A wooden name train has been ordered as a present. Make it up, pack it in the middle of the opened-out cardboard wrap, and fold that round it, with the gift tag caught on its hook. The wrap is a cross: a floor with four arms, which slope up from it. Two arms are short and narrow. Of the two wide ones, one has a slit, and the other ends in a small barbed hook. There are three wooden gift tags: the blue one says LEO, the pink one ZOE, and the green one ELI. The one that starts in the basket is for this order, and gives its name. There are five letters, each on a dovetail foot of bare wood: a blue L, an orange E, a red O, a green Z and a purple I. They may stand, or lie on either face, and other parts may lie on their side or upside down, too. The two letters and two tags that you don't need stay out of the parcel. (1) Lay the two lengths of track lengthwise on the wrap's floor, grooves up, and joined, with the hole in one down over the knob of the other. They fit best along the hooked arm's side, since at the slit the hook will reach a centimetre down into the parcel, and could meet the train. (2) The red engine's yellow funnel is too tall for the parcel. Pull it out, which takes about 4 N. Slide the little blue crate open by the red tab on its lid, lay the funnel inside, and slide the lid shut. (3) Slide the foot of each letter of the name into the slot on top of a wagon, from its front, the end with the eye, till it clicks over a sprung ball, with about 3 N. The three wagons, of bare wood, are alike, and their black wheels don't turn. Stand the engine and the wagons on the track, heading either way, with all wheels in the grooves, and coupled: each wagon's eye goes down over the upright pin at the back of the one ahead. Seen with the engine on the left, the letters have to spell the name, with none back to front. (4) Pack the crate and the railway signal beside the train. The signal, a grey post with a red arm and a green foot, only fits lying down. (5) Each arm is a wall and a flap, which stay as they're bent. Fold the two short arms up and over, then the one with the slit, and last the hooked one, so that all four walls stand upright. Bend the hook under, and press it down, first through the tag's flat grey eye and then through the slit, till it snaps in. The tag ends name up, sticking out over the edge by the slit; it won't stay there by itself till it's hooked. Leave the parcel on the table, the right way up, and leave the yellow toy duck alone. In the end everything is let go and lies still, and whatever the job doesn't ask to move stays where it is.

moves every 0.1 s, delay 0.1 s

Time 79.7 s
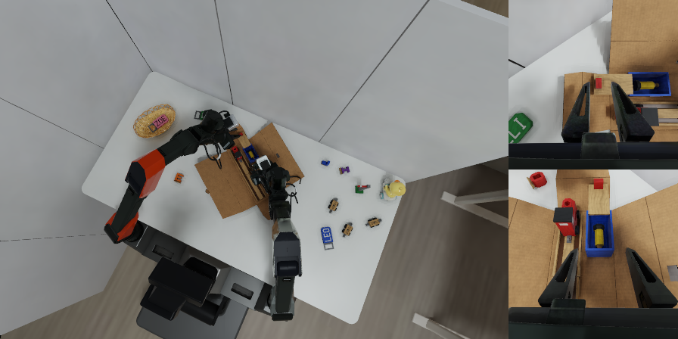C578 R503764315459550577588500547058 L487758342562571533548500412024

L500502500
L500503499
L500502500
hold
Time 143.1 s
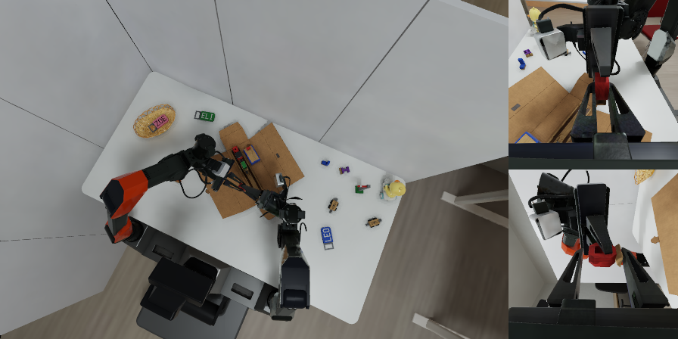C578 R490724283413497549493600495046 L494727282583528452452492413013

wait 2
R513501494
R527501487
R529500489
R523498493501503500500
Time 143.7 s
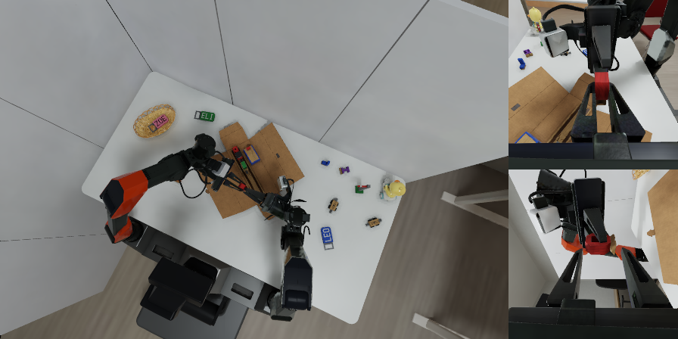C578 R495725280412497547493600493046 L494727282583528452452492413013

R537507494506516492507
R555517494511529484507
R564519490509533479500
R564518487508531475500
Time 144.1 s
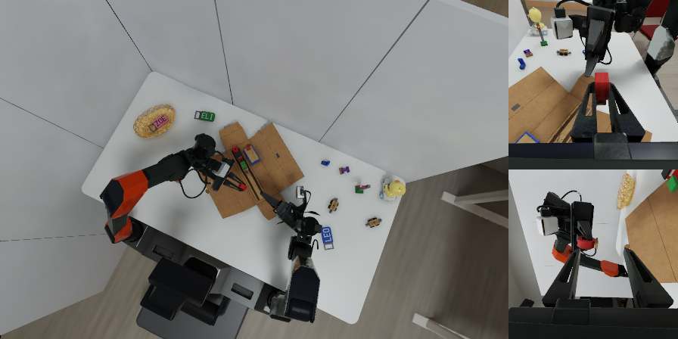C578 R510731278427504568509600503053 L494727282583528452452492413013

R563520486504528472500
R562523487501526470500
R561524488496523468500
R560526488493521467500
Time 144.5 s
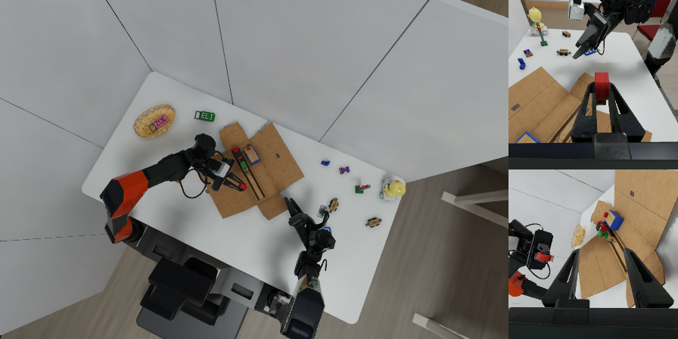C578 R534743275463525590551586497053 L494727282583528452452492413013

R559526489489517467500
R558528489485514468500
R558528490481511469500
R556528490478508470500
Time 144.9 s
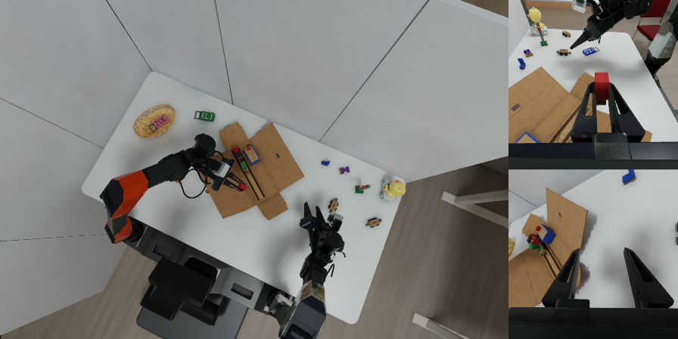C578 R557754270502549587582548471053 L494727282583528452452492413013

R549525492478505476500
R543523493478503481500
R529517496484502487500
R517512498490501493500
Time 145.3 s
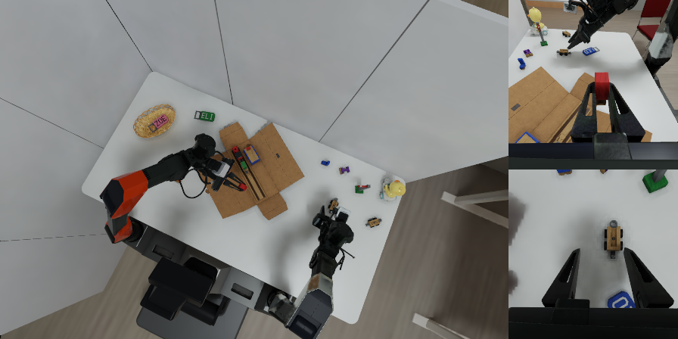C578 R575763267527567569590507458053 L494727282583528452452492413013

R508507499495500497500
R504503501
R502501500
R502500500
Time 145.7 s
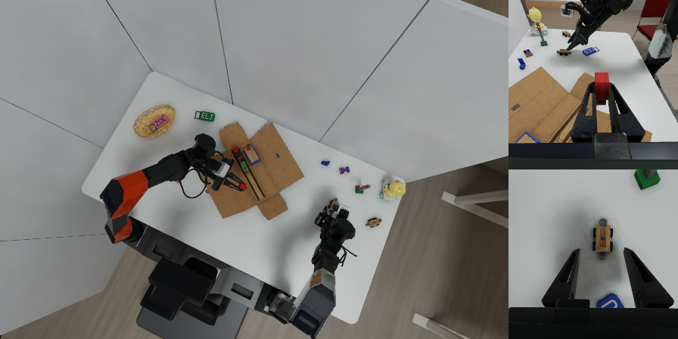C578 R578766267530570564590500457053 L494727282583528452452492413013

R502499500
R502499500
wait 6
R502509502
R503519504500501501500
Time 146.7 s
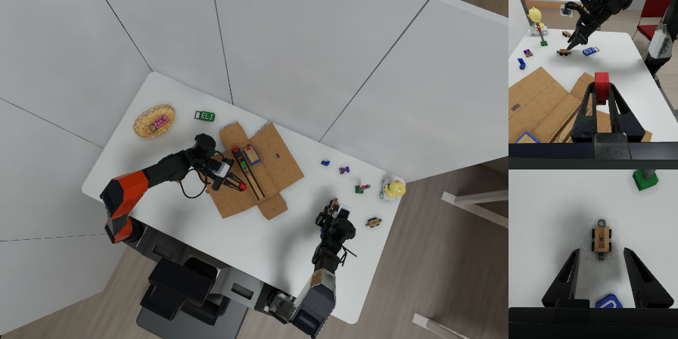C578 R578766267531570565590500457053 L494727282583528452452492413013

R502524504
R501526504
R501519504
R500515503
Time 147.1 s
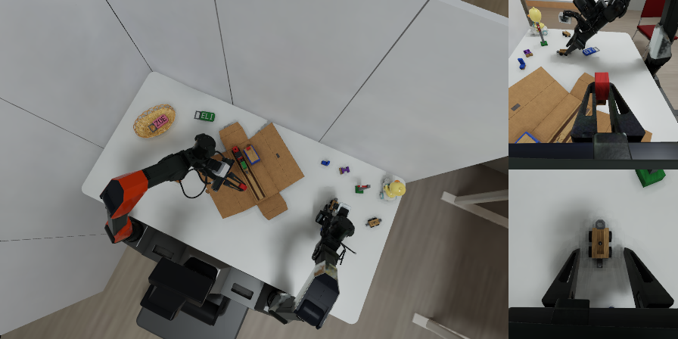C578 R580772269531570564590500456053 L494727282583528452452492413013

R499509502499500501486
R498505501499500500486
R498502500500500500492
R497500501
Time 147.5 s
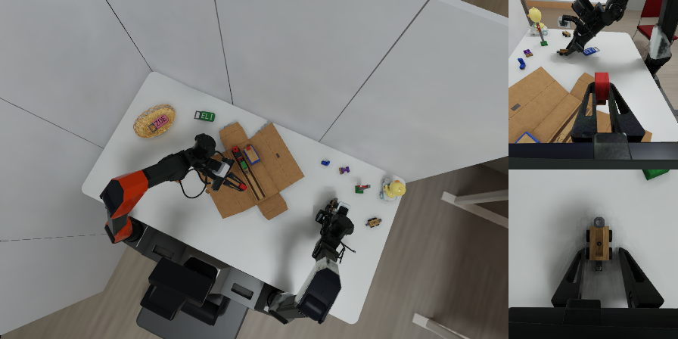C578 R581775269532571563590499456040 L494727282583528452452492413013

R497500501
R498500501
hold
R499500500500500500479
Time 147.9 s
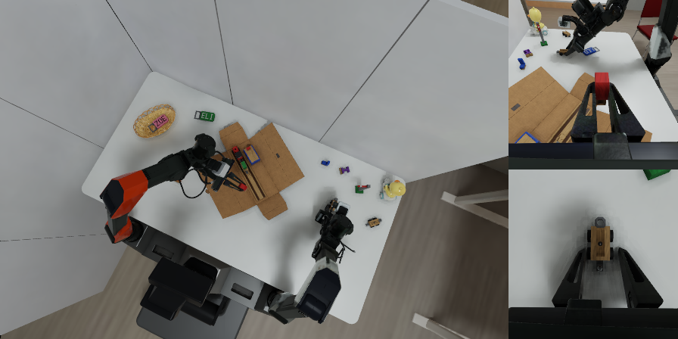C578 R580775269532571563590499456039 L494727282583528452452492413013

R499500500500500500479
R499500500500500500489
R500500500500500500489
R500500500500500500489
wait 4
R500487497 L481505494515498504490
R500473495 L462511489530495509490
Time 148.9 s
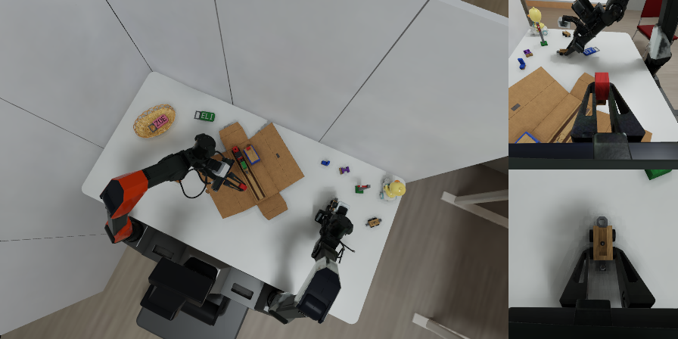C578 R580775269531571563590500456029 L494728282583531454453496412013

R481464496503491499490 L458505484529498511490
R463457501507482497490 L463503484525502510490
R445465503508474497490 L476507491517502508490
R434472505510469496490 L484507494510501506490
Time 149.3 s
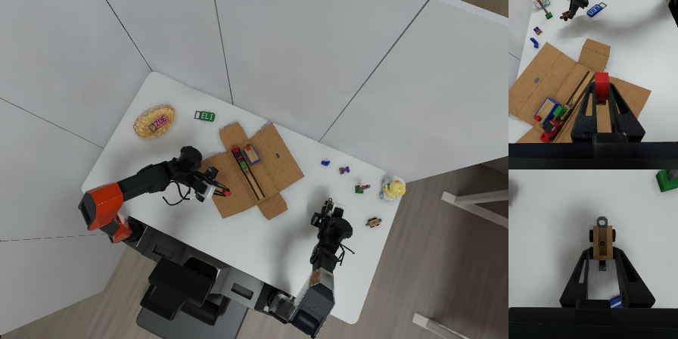C578 R570765268520569569596501472029 L480732278578557473453524415013

R430478505510468496490 L493503498505500503490
R429479505510467496490 L497501498
R428478505511467496490
R429479505512468497490
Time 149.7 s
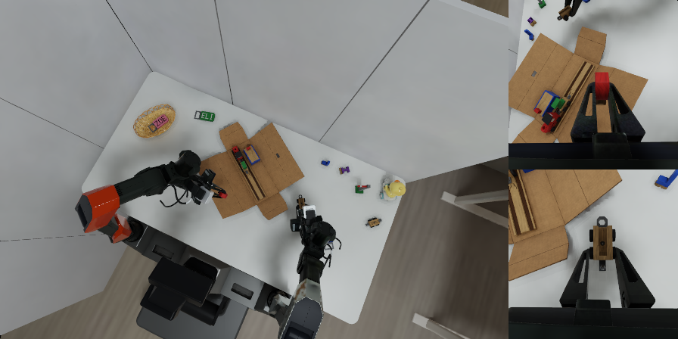C578 R543758270488560579599497517029 L477734278575562476451527417013

R428480505512468498490
R429481506512468498490
R428481505513468498490
R429480506513468498490
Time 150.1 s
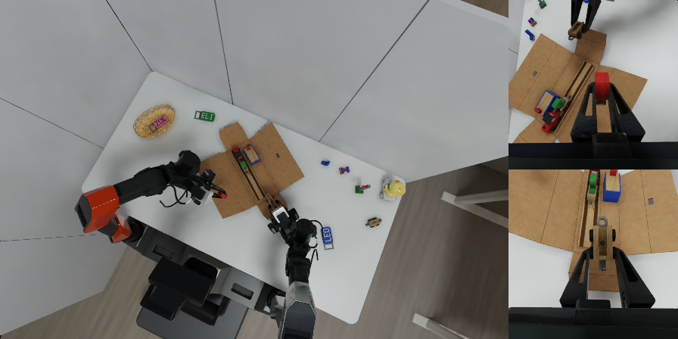C578 R512749272451546574579486560029 L477734277575562476451527417013

R436484505511471499490
R443487505510475500490
R459493503507483500490
R472498501505489500490
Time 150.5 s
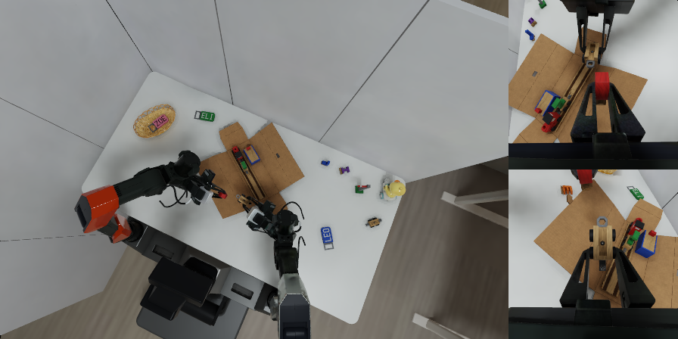C578 R492743273430537561557476579029 L477734277575562476451527417013

R486500500502494500490
R495500501
R499499502
hold
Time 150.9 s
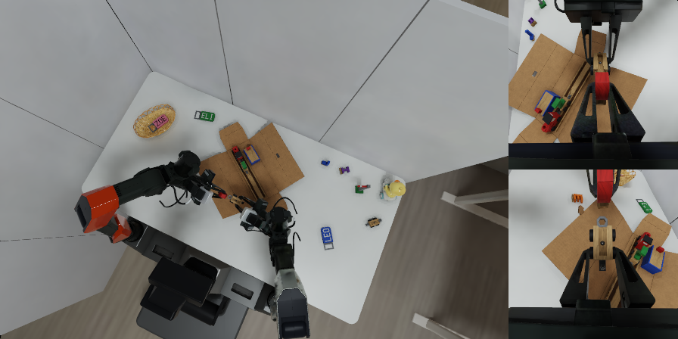C578 R487743273426536557551474582029 L477734277575562476451527417013

hold
hold
L502499499499501499490
L504497497498502499490
L504497498
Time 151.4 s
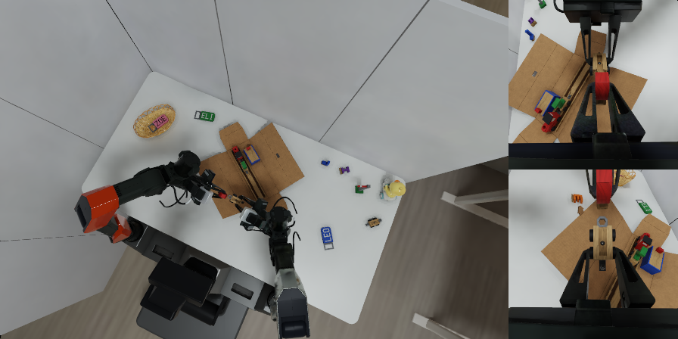C578 R487743273426535557551474582029 L477733277575562476451527417013

L503497498
L507503497
L512506495
L512507495
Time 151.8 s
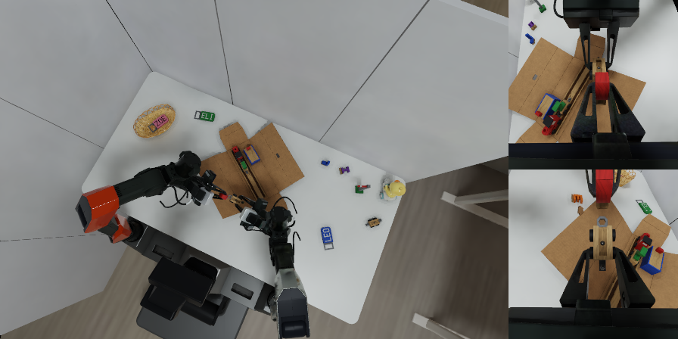C578 R487743273426535557551474582029 L478733276575561475450527418013

L509506497
L505503499
L503502500
L502501501
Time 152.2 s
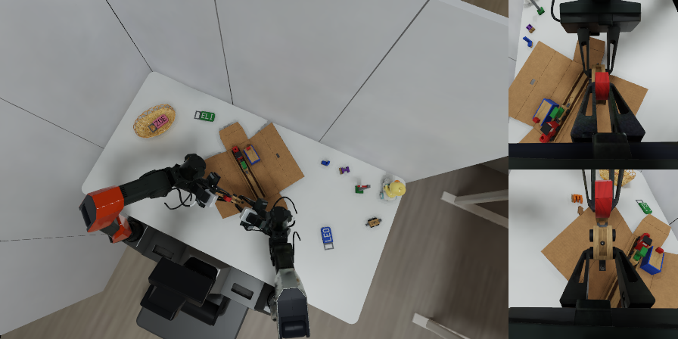C578 R487743273426535557551474582029 L481734275575560474450527418013

L502501501
L502501501
hold
hold
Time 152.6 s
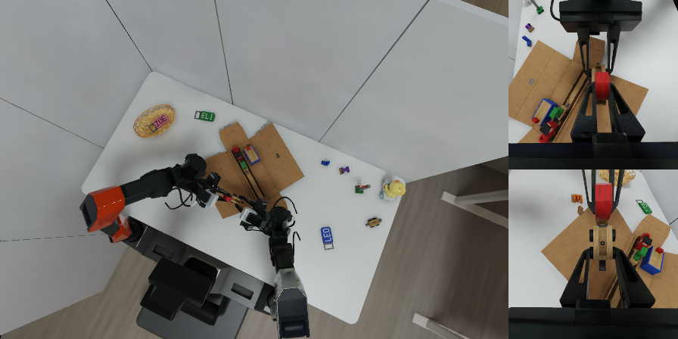C578 R487743273426535557551474582029 L481735275575561474450527418013

hold
L501499500
L503498500
L504499499
L504501499
L502502498
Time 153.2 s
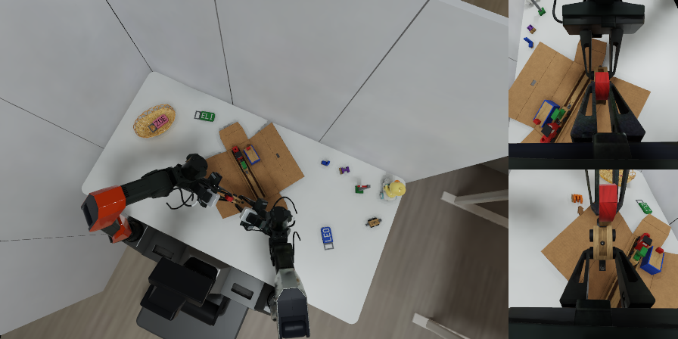C578 R487743273426536557551474582029 L482734275575560474450527418013

L502502498
L505502497
L507502496
L507503496
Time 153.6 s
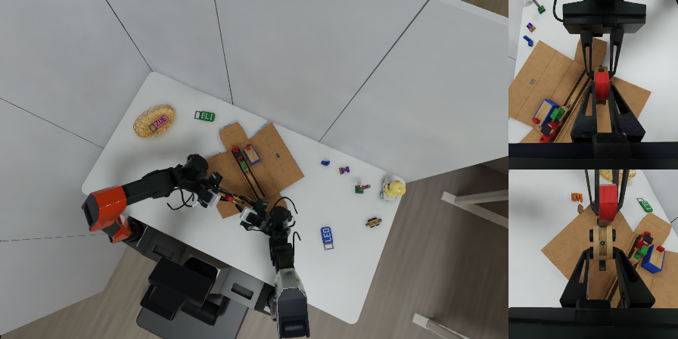C578 R488743273426536557551475582029 L483735275575561475451527417013

R498498499 L508503495
R497498499 L510503493
R497497499 L509501492
R495496499 L500500500500500500490
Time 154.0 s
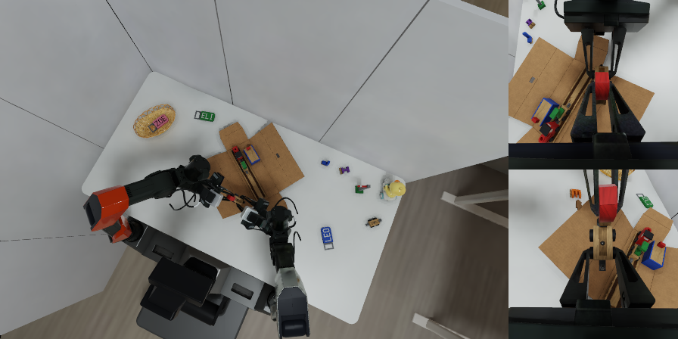C578 R489745274427538558552476582029 L484736275575562477452527416013

R494495499502498501490 L500500500
R495495499502498501490
R495495498502498501490
R495496498
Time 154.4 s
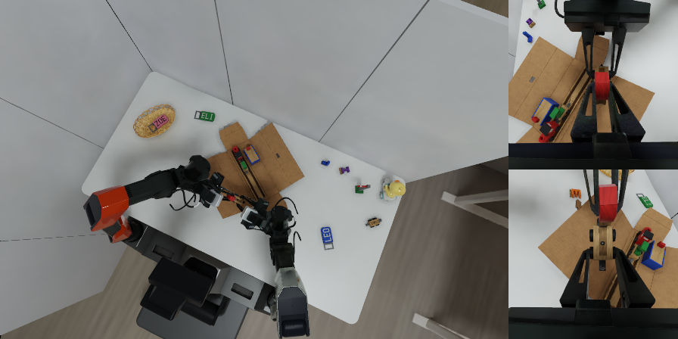C578 R488745274427538558552475582029 L484736276575562477452527416013

R495496499
R496496498 L498501500
R496496498 L495501500
R496496499 L496501500
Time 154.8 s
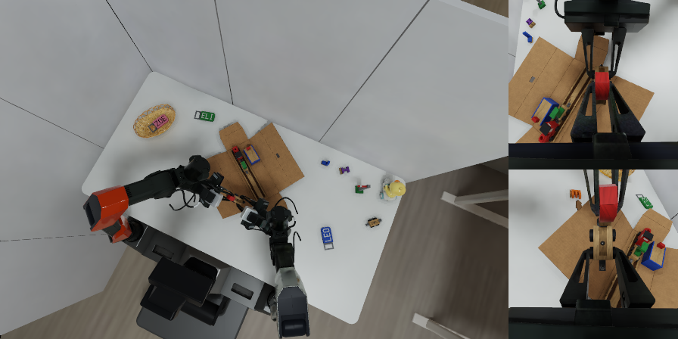C578 R488744273427537557552475582029 L483736275575562477452527416013

R498497500
R500498500
R500498500
hold
hold
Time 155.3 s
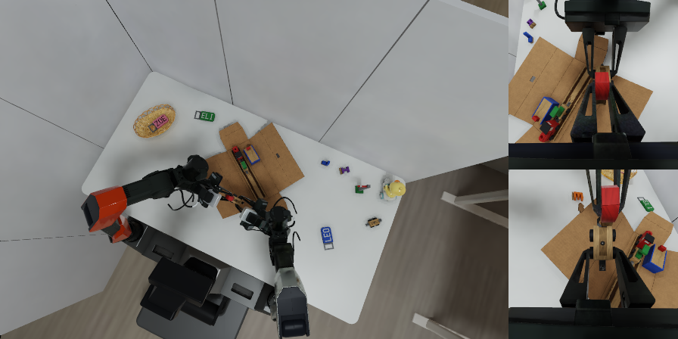C578 R487744273426536557551475582029 L483736276575562477452527416013

hold
hold
L498501498
L496501496
L497501496
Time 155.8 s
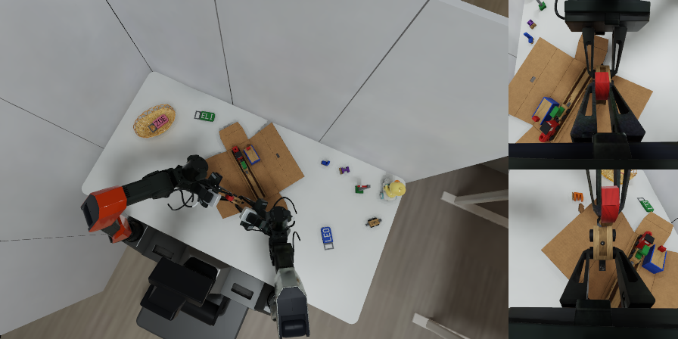C578 R487744273426536557550475582029 L482736275575561477452527416013

L498501496
R502501501 L499501497
R502501501 L499501497
R502501501 L499501497
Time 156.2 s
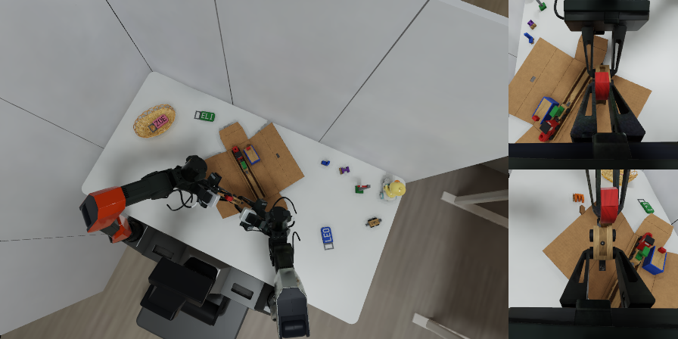C578 R487743273426536556550474583029 L482736275576561477452528416013

R501501501 L499501497
R501501501 L499501497
R502501501 L499501497
L499501498
L499501498
hold
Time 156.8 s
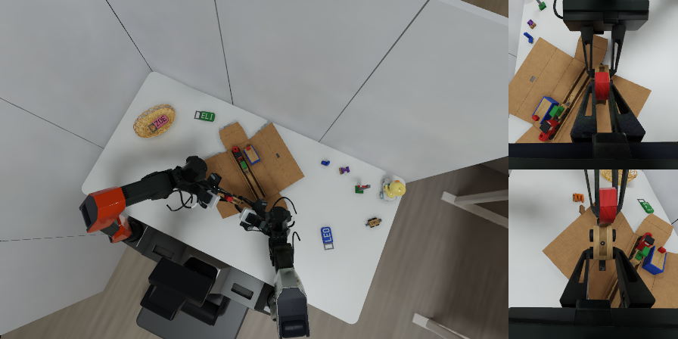C578 R487743273426536556550474583029 L482736275575562477452528417013

hold
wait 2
L503501500
L506502499
L508502499
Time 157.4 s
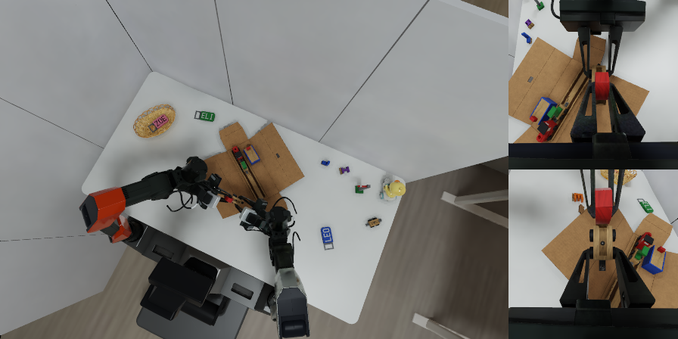C578 R487743273426536557551474582029 L482736274575562476452527416013

L509503498
R498499499 L510503496
R498499500 L508503496
L507503497
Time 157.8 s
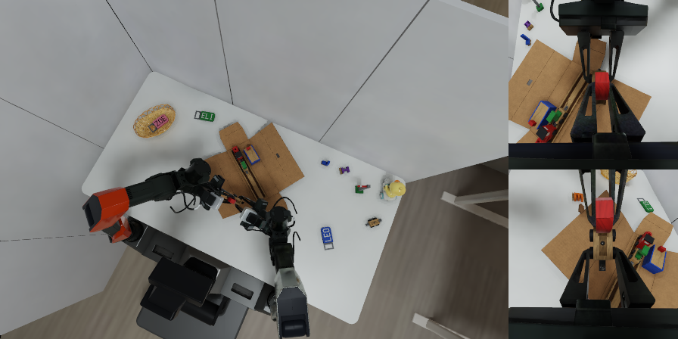C578 R487744273426536557550475582029 L484737273575562476452526416013

L508502497
L508502497
L508503497
L508503496
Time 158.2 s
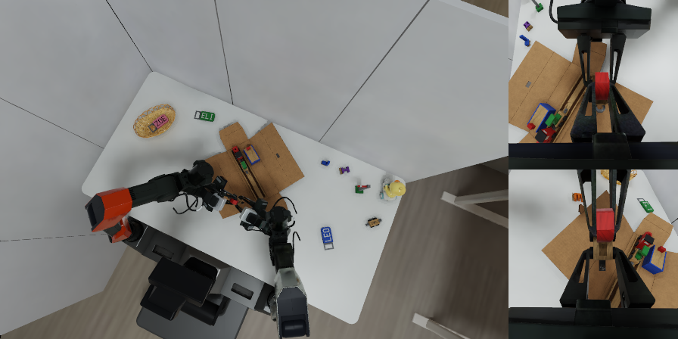C578 R487744273426536557550474582029 L486738272575562477452526416013

L508503496
L507502497
L507502497
L506502496
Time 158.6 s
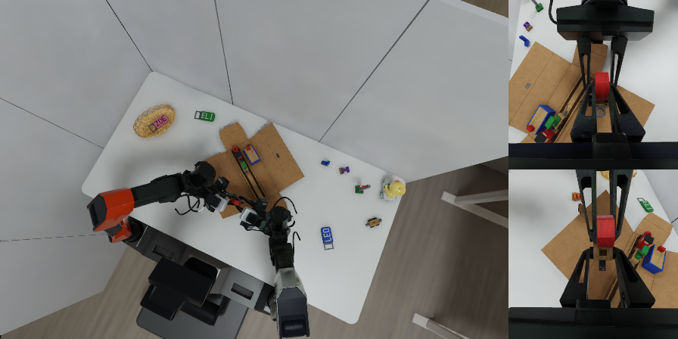C578 R487744273426536557551474582029 L488738272575562477452526416013

L506502496
L505501496
L505501496
L505501497
L505501497
L505501497
L505502497
L506504496
L507506496
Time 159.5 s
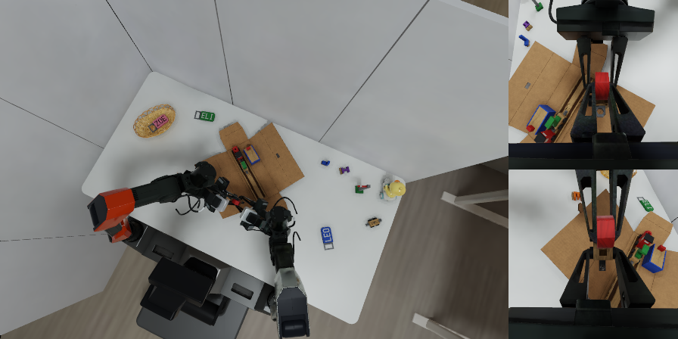C578 R488744273426537557551475582029 L488738272575562477453527416013

L507506496
R498498500 L507505495
R498497500 L507505495
R498497500 L506504495
